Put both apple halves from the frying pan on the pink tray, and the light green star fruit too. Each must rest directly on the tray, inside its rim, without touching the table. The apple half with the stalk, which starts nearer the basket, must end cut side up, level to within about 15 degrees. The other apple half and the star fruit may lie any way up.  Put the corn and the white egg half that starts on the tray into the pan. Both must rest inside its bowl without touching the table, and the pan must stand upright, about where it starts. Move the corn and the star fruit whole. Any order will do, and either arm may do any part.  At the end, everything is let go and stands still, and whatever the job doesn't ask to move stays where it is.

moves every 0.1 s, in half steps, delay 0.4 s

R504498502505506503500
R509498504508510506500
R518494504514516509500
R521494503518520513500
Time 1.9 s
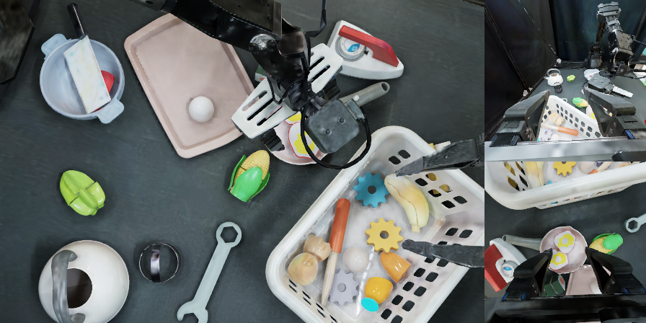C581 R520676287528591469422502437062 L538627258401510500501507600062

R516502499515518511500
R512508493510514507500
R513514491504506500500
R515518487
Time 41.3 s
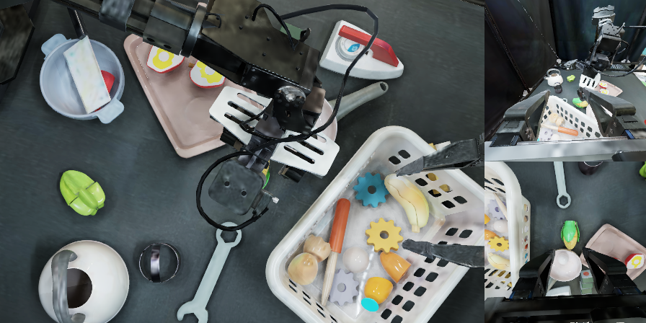C581 R506669276489597477414503551051 L538627258400510500501507600062

R488518501
R488516501
R489518499
R491514500
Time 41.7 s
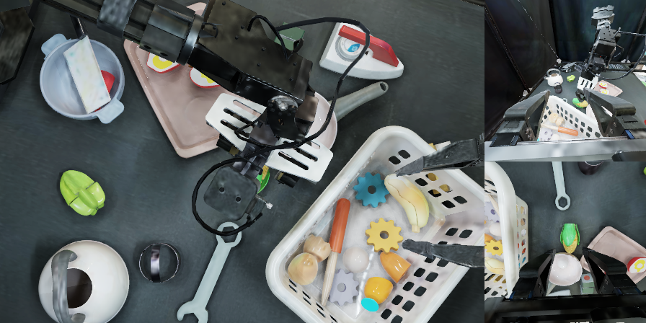C581 R505671275490597477414503551051 L538627258400510500501507600062

R494514499
R497508501
R499506502
R499506502
R499504502
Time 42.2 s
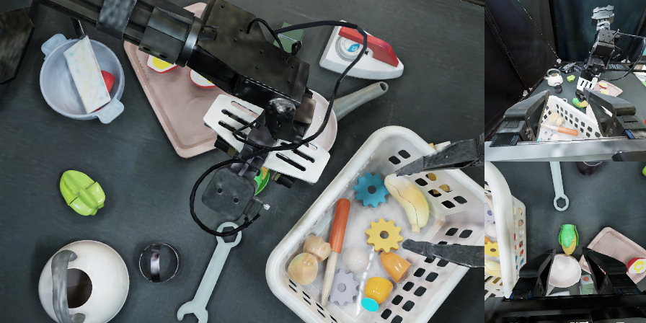C581 R504672275489597478414502552051 L538627258400510500501507600062

hold
hold
hold
hold
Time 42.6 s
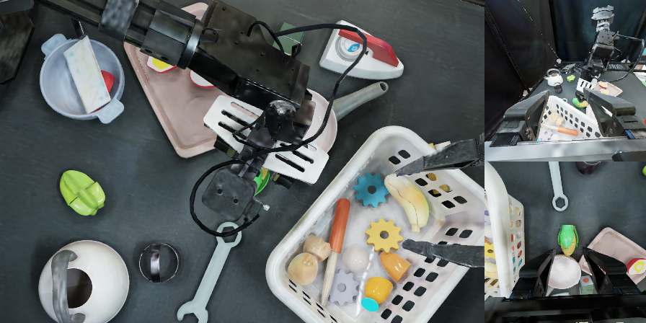C581 R504673275488597478415501552051 L538627258400510500501507600062

R498518499500500500511
R495536497499500502511
R495542497499500502506
R494538493
R495534491
R495530491
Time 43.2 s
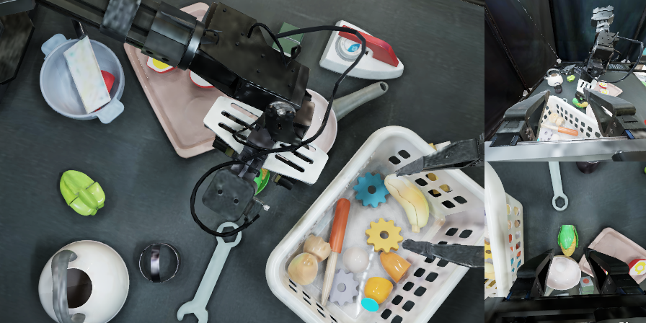C581 R504675275488597478414501552058 L538627258400510500501507600062

R495526491
R498522490
R501514494
R499506497
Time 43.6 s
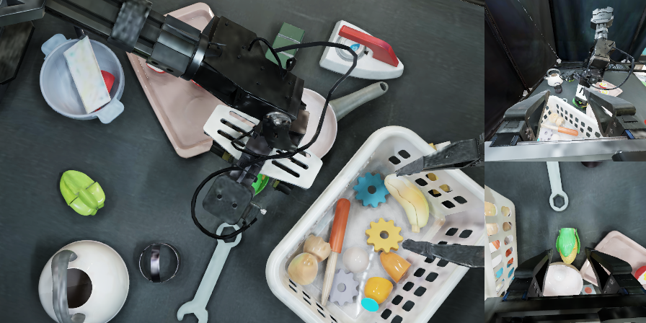C581 R503682274488597478414501551061 L538627258400510500501507600062

hold
hold
hold
R498498499499502497495
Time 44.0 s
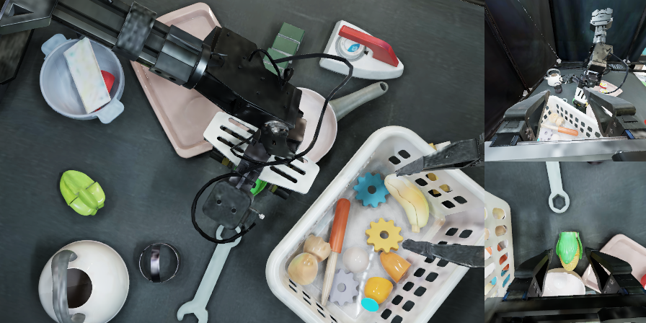C581 R503686273488597478414501552061 L538627258400510500501507600062

R501500498499500497495
R499498497500500500492
R502494496498500499492
R503494499498500499492
R504494500499500497492
R504496502501500498495
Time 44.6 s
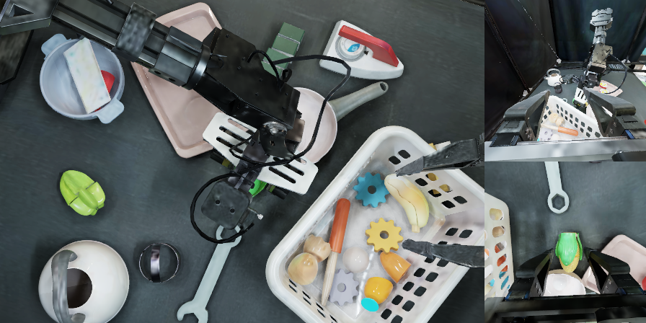C581 R502686273488597478415501552056 L538627258400510500501507600062

R504496500501500498495
R500474500501500498506
R499452497
R511426505499494497500
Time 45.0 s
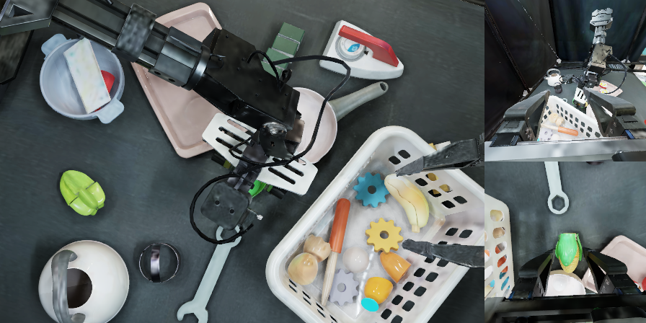C581 R502686273487597478415501552052 L538627258400510500501507600062

R525412514499486497500
R534430522499458497500
R535454530499432497500
R545474541499416497500
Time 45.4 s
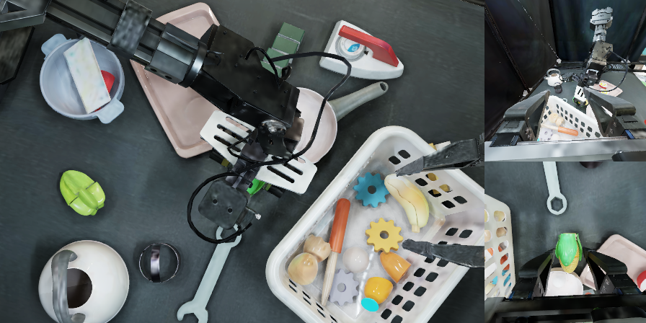C581 R502683273487597478415500552052 L538627258400510500501507600062

R547482546499414497500
R548490553499412497500
R552490555499412497500
R548492553501414498500
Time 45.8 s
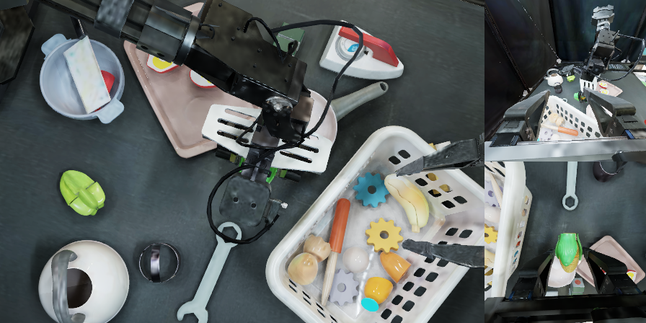C581 R506672275494597475403500526052 L538627258400510500501507600062

R544494552501414498500
R537496544502416496500
R534500540502418496500
R536514541502442496500
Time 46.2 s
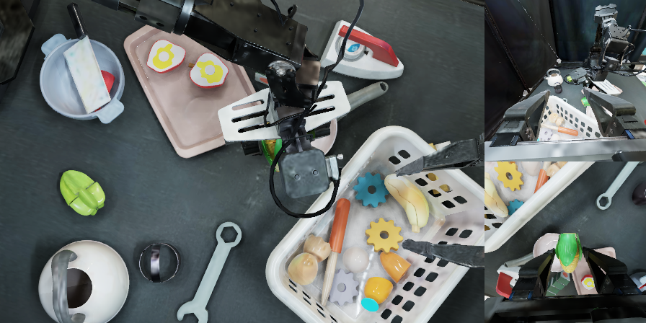C581 R514671283508597475404500471052 L538627258400510500501507600062

R539524545502466496500
R531542541501484498500
R525556532501492498500
R517550519
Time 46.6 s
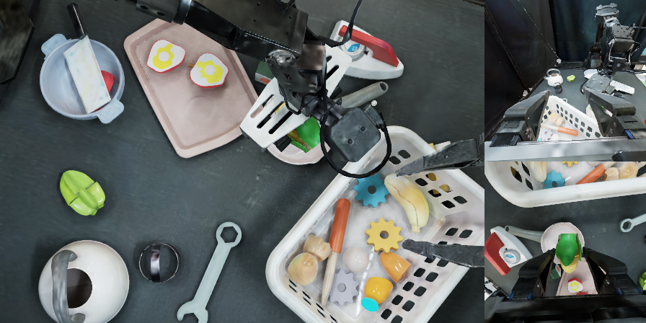C581 R520671288519597482431500428052 L538627258400510500501507600062

R508544511
R501534507
R501522507
R500516509
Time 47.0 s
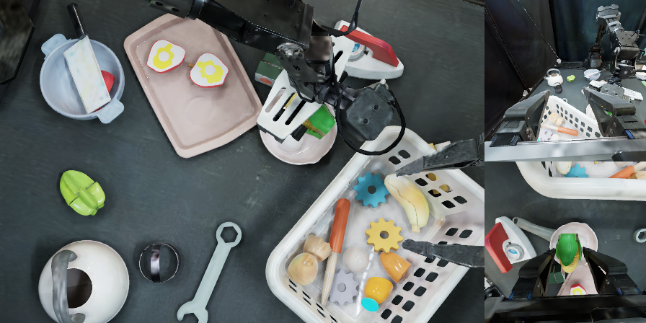C581 R524676293522596484438501421052 L538627258400510500501507600062

R498516508
R502514510
R502514510
R500510509
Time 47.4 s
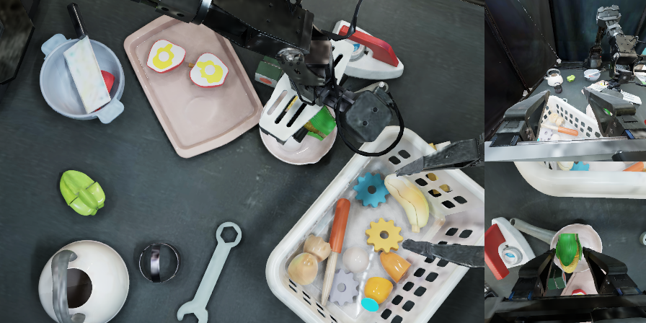C581 R525679293522596484438501421052 L538627258400510500501507600062

R501506507
R500504504
R501502503
hold
hold
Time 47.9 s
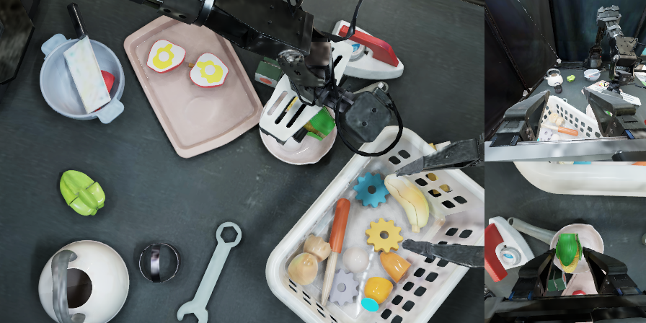C581 R525681294522596484439501421052 L538627258400510500501507600062

hold
R500500500500500500514
R500500500500498500511
R500498500500500500507
hold
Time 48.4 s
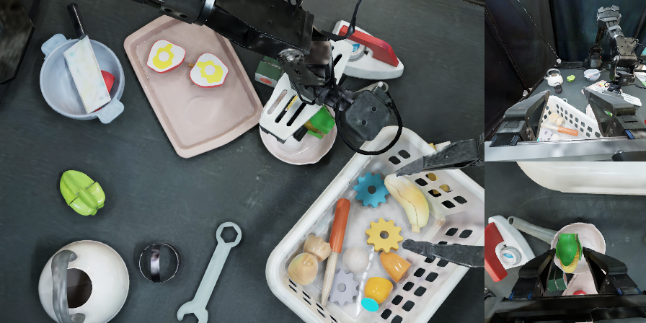C581 R525681294522596484439501421052 L538627258400510500501507600062

hold
hold
R497478496
R495458497
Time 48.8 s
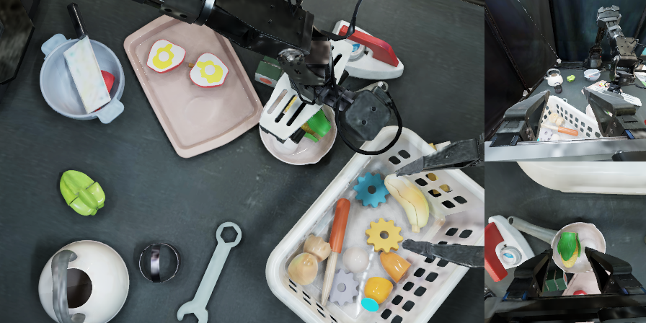C581 R525681294522596484439501421061 L538627258400510500501507600062

R465444486499498497500
R439432476498496495500
R402448463
R382470451499498497500
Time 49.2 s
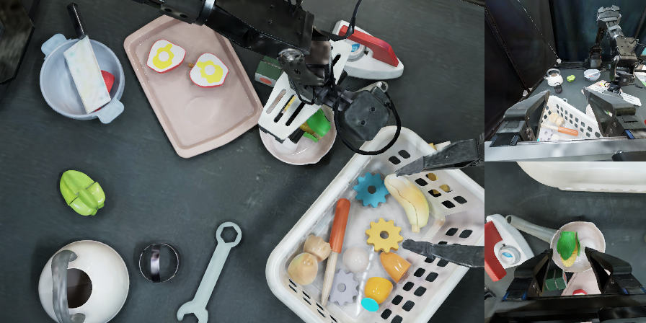C581 R524681294520597485438500421061 L538627258400510500501507600062

R366484446
R356488448501498498500
R351490450501496498500
R348492451
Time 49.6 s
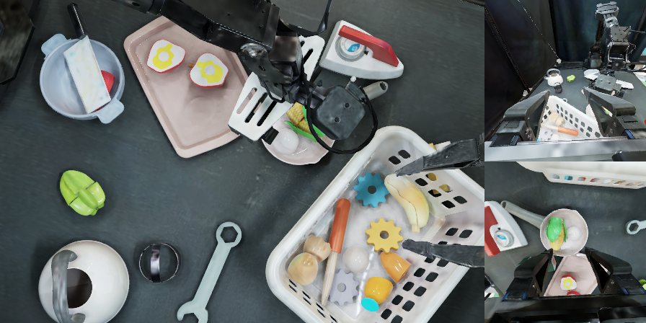C581 R512673292521597485442500419061 L538627258400510500501507600062

R348494451501500498500
R348496453501498498500
R347498455
R346500457502500501500
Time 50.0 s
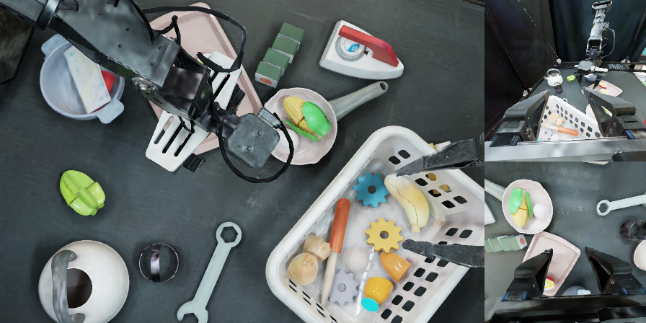C581 R487670283522596485445500416061 L538627258400510500501507600062

R363502462
R379504470504502502500
R415516478
R443530484504502500500
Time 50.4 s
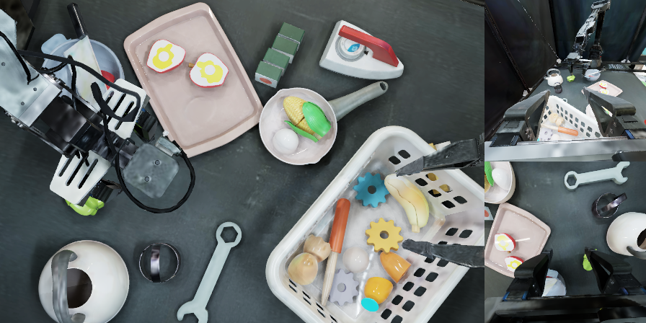C581 R461669274523596485449499414061 L538627258400510500501507600062

R475540493
R493546497
R497538501
R496524503
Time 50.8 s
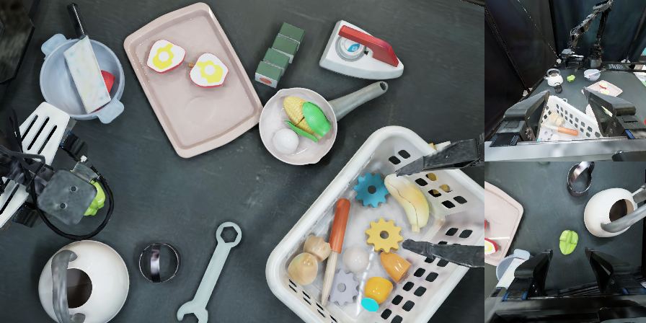C581 R442668268523596484450498414061 L538627258400510500501507600062

R496516505
R496514505
R495514506
R495514506
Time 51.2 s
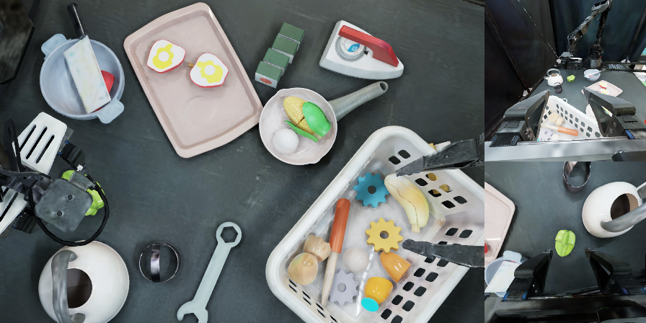C581 R440673266524596484449498414061 L538627258400510500501507600062

R498510504
R496506503
hold
hold
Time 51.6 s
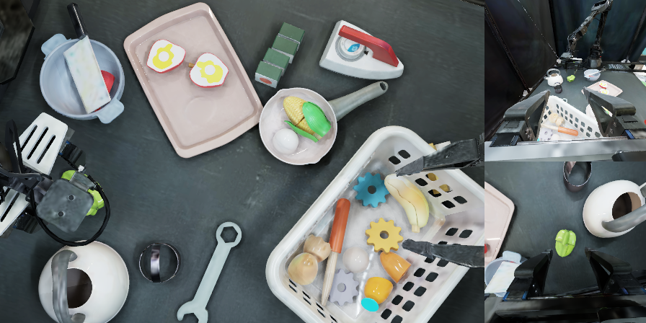C581 R440674267523596485449499414061 L538627258400510500501507600062

hold
R498506504502512501500
R498510508502522501500
R504516506500532500500
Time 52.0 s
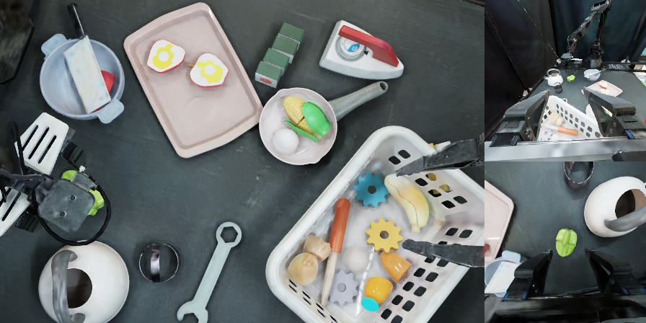C581 R440675267523596486449500414061 L538627258400510500501507600062

R510520507499536502500
R514532504499522502500
R513538500497506501500
R512536493
R512530493
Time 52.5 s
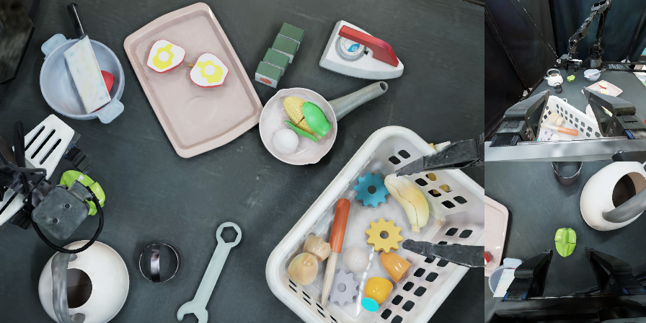C581 R439677268521596484435501424061 L538627258400510500501507600062

R512528493
R512526493
R511514496
R509504500
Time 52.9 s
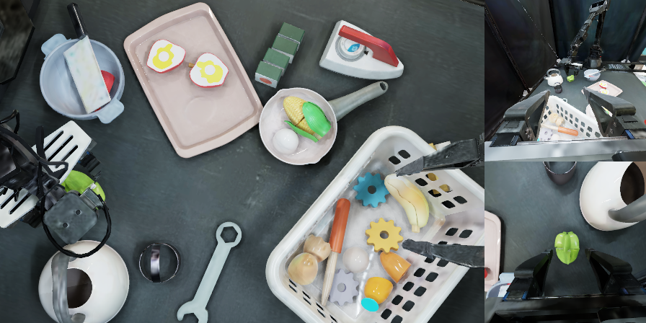C581 R441683267519596482430500428061 L538627258400510500501507600062

R508498502
R508498502
R506498501
R508498502
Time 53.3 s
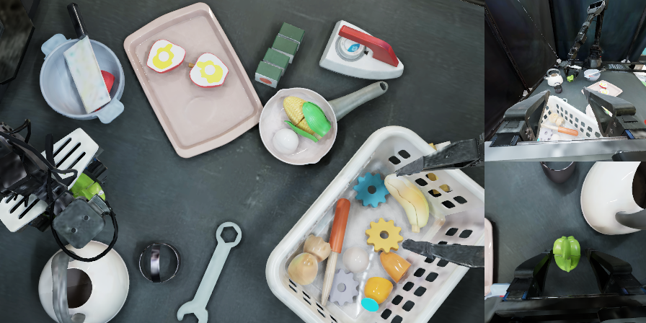C581 R442687266519597482430500429061 L538627258400510500501507600062

R504498500
R504498497
hold
hold
R501498498498500499495
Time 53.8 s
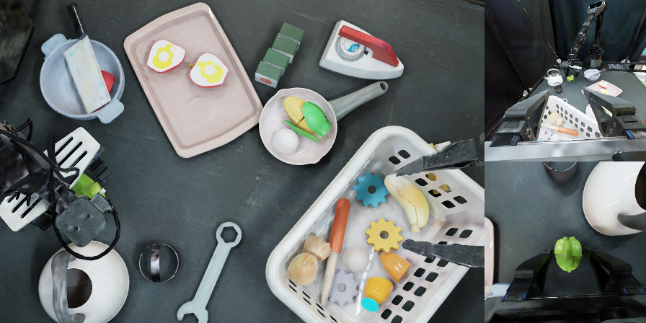C581 R442687266519597482430500428061 L538627258400510500501507600062

R501498498498500499495
R503498499498500499492
R500498500500500500492
R500498500500500500492
R500498500500500500492
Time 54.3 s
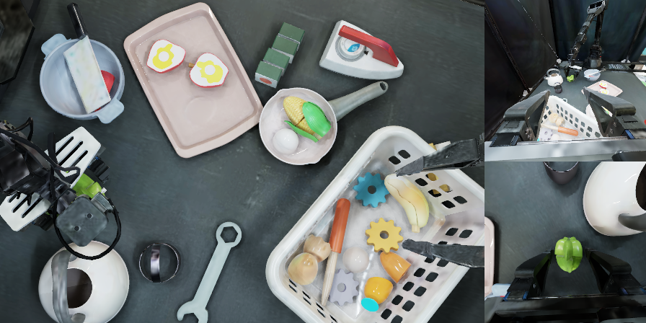C581 R443687266519596482431500428059 L538627258400510500501507600062

R501498498500500500492
R500500500500500500492
R500500500500500500492
R500500500500500500495
